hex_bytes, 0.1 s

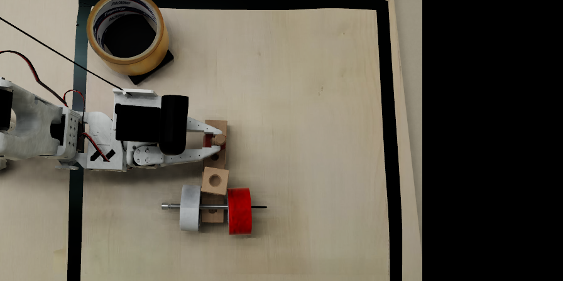R -6 482 59, 100 3 -3, 4 -2 100, 11. Camera 549, -1 99 14, 100 1 0

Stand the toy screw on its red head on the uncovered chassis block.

8197FA7FC7F87EB7FEFFF
